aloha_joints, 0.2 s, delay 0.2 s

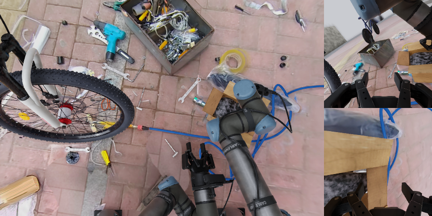R joints -74 -106 -99 -90 69 49, 507 -400 152, -25 -48 -84, -40 -74 54, 87. L joints -145 -108 -123 17 146 0, 393 -102 269, 95 7 -30, -8 -88 -47, 65. Camera 424 33 1199, 13 0 -99, -2 -100 0
[-2.530, -1.887, -2.149, 0.297, 2.550, 0.007, 0.74, -1.288, -1.847, -1.725, -1.569, 1.199, 0.863, 1.00]

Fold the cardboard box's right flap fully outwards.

[-2.530, -1.887, -2.149, 0.297, 2.550, 0.007, 0.74, -1.302, -1.842, -1.745, -1.552, 1.193, 0.850, 1.00]
